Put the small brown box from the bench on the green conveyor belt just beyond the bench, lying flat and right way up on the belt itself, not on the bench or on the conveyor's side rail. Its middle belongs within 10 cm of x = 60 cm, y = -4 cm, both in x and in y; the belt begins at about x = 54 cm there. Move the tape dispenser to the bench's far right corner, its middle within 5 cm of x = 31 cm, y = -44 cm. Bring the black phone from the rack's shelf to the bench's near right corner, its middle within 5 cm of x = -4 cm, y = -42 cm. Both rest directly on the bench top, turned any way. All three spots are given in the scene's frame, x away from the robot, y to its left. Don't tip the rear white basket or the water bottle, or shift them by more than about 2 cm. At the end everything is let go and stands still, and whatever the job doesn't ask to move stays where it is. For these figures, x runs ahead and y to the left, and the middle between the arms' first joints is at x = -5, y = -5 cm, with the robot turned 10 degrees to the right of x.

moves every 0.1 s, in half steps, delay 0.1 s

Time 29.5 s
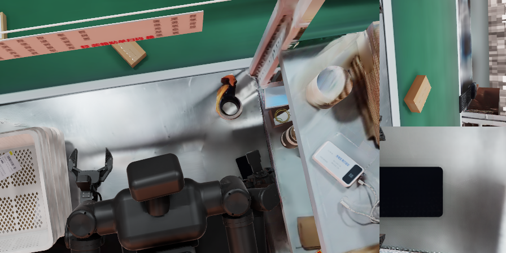C579 R566970290491596525595500532101e553887199 L413931317498525597600500502108e423880177

hold
hold
hold
hold
hold
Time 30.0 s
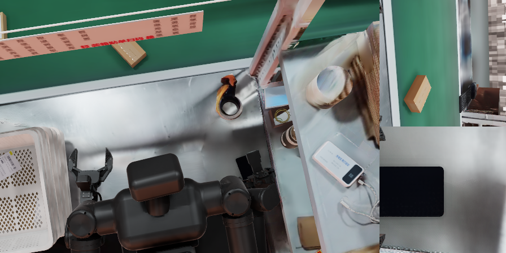C579 R566970290492597525595500532101e553887199 L413931317498525597600500502108e423880177

hold
hold
hold
hold
hold
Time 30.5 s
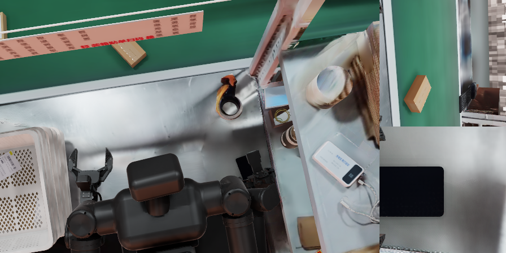C579 R566970290492597525595500532101e553887199 L413931317498525597600500502108e423880177

hold
hold
hold
hold
hold
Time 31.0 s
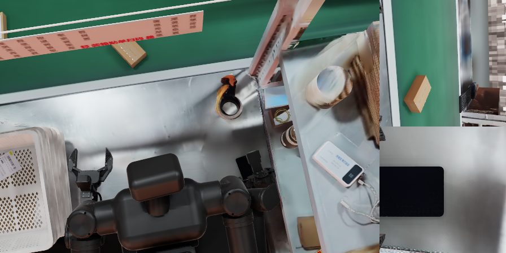C579 R566970290492597525595500532101e553887199 L413931317498525597600500502108e423880177

done
